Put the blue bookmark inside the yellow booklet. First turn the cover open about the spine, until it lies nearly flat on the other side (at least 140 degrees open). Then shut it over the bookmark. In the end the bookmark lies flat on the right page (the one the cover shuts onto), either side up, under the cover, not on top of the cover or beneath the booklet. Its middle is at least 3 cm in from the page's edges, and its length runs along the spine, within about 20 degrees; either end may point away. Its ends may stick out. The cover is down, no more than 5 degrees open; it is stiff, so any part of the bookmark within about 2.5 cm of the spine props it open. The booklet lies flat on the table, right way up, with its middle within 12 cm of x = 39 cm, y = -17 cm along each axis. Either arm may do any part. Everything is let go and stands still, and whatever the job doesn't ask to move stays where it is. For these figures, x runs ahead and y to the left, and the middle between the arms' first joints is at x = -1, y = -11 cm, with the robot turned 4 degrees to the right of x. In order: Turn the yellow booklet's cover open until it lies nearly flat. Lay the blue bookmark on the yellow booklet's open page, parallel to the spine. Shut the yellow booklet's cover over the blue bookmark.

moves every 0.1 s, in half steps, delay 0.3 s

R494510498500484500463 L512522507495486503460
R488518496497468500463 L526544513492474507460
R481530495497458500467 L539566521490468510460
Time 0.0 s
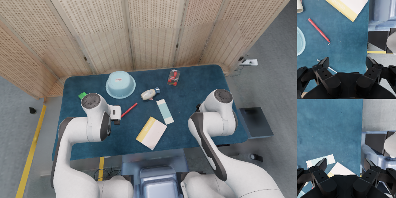C565 R575719317500600500508500400085e582634198 L450717311499600502507502400085e458634192

R476540491497456500475 L547582527488466508460
R478546493497458500484 L550590527488466508460
R479548494497458500493 L550592527489466507460
R481548495497458500500 L550592527491466505460
R481548495497460500500 L550588527491466505462
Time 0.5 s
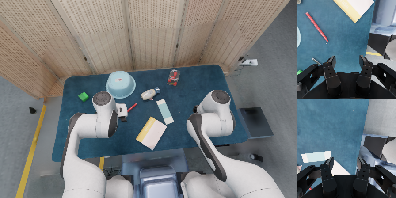C565 R572721316500600499526499403051e584634199 L455724314494600497521498402051e459631199

R481548495497460500500 L550586527491466505470
R481548495498458499500 L552584531489466504479
R481548495498458499500 L551582533489468504488
R481548495497458498500 L552584534491468505500
R479548494496460499500 L552586534491468505500
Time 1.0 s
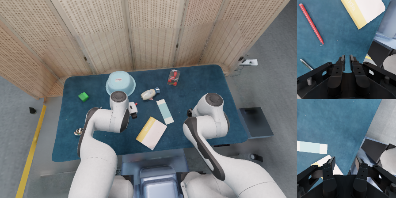C565 R567729314499600497550498414048e587633201 L464742318490599489542494409004e461627218

R481548495497460500500 L549586534489468507500
R481550495497460500500 L547588535490468510500
R482550493498458499500 L547588537490468510499
R482548493498458499500 L547588537490468510499
R479548494498458499500 L550590537491470508499
